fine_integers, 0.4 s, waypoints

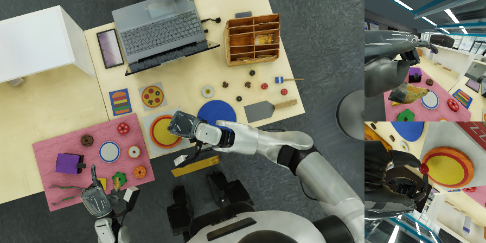R 391 43 131, 22 9 -97, 51 84 19, 23, tips 28 111 125, 18 141 135, 2 107 74, -20 110 78, -39 109 74. L 324 338 190, 69 -27 -67, -70 -47 -53, 96, tips 56 -84 126, 70 -188 119, 28 -105 68, 7 -114 72, -12 -119 68. Camera 348 44 1263, 6 -2 -100, -34 -94 0
39118,4311,13148,8223,28314,2200,2290,2793,11114,12465,1805,14054,13457,199,10714,7417,-1953,11015,7766,-3949,10873,7427,32410,33773,18997,-22647,15122,-11801,9600,5569,-8356,12626,7041,-18792,11922,2840,-10512,6752,729,-11416,7203,-1238,-11935,6808

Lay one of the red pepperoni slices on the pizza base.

38758,9288,13044,8162,28304,2222,721,2763,11024,12522,1805,14074,13463,199,10714,7417,-1952,11015,7766,-3949,10873,7427,32410,33773,18997,-22647,15122,-11801,9600,5569,-8356,12626,7041,-18792,11922,2840,-10512,6752,729,-11415,7203,-1238,-11935,6808
